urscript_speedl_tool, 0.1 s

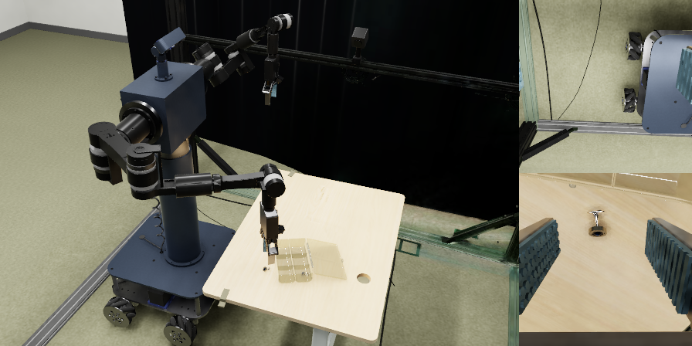R 33 1198 1247, 1 100 0, 23 0 -97, 54. L 51 989 2029, -2 100 -2, -32 -3 -95, 84. Camera 1278, 0 56 83, 100 0 0

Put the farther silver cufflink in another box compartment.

speedl(in_tool([-0.030, -0.004, 0.100, 0.00, 0.00, -0.36]), a=5) # right
rq_move(117) # right
speedl(in_tool([0.000, 0.000, 0.000, 0.00, 0.00, 0.00]), a=5) # left
rq_move(0) # left
